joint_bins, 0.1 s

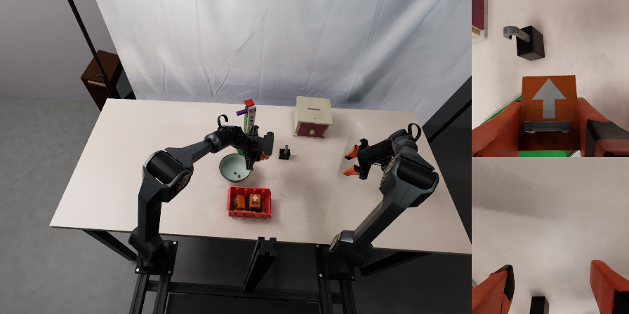R joints -29 111 -71 26 62 57, 339 -393 91, 15 38 -91, -97 22 -7, 63. L joints -39 113 -80 -29 34 87, 359 -51 127, 26 -52 -82, -92 11 -37, 39. Camera -193 48 943, 54 0 -84, 2 -100 2

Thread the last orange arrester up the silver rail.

128 128 128 128 128 128 165 124 133 127 116 123 127 0
